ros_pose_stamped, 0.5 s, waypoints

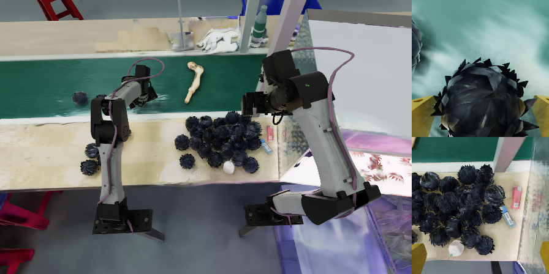R 273 -220 320, 49 1 -87, 0 -100 -1, 94. L 562 263 23, 42 25 -87, 51 -86 -1, 84. Camera -129 -18 865, 49 -2 -87, -5 -100 0
right_pose: {position: {x: 0.2730, y: -0.2202, z: 0.3199}, orientation: {x: -0.968, y: 0.000, z: -0.251, w: 0.004}}
right_gripper: {position: 0.0944}
left_pose: {position: {x: 0.5622, y: 0.2631, z: 0.0234}, orientation: {x: -0.933, y: -0.253, z: -0.246, w: 0.069}}
left_gripper: {position: 0.0839}

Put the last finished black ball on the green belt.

right_pose: {position: {x: 0.2730, y: -0.2203, z: 0.3200}, orientation: {x: -0.968, y: -0.001, z: -0.251, w: 0.004}}
left_pose: {position: {x: 0.5657, y: 0.2590, z: 0.0267}, orientation: {x: -0.933, y: -0.245, z: -0.254, w: 0.074}}
left_gripper: {position: 0.0837}
